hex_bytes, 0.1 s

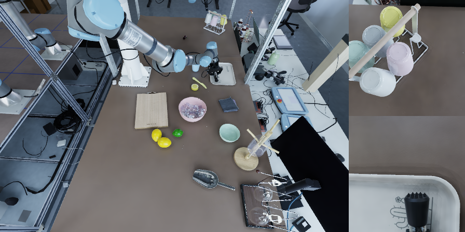R 369 972 1116, 30 95 -2, -95 30 6, 22. L 343 746 1933, 25 97 7, 0 7 -100, 88. Camera 1002, 0 82 58, 100 0 0

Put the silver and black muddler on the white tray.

800800800811805810923800800800800800800000
